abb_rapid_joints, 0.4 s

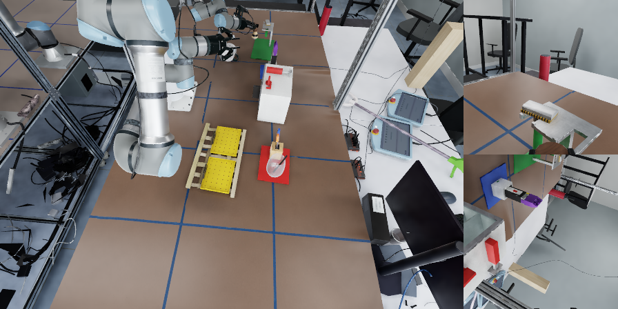R joints 8 -79 133 -34 47 -93, 375 -105 424, 77 60 -23, -8 45 89, 33. L joints -22 -82 -120 -78 -41 231, 470 563 178, 75 58 -33, 63 -77 7, 34. Camera 422 -1125 1014, -3 57 -82, 100 8 1
T_ROB_R: MoveAbsJ [8.2,-79.2,132.7,-33.7,47.2,-93.4], vmax, fine, tool0;
T_ROB_R: g_MoveTo 32.8;
T_ROB_L: MoveAbsJ [-22.4,-82.1,-119.7,-78.2,-41.1,231.4], vmax, fine, tool0;
T_ROB_L: g_MoveTo 33.9;

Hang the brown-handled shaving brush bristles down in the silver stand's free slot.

T_ROB_R: g_MoveTo 32.9;
T_ROB_L: MoveAbsJ [-22.5,-82.7,-116.8,-75.8,-38.3,231.8], vmax, fine, tool0;
T_ROB_L: g_MoveTo 0.3;
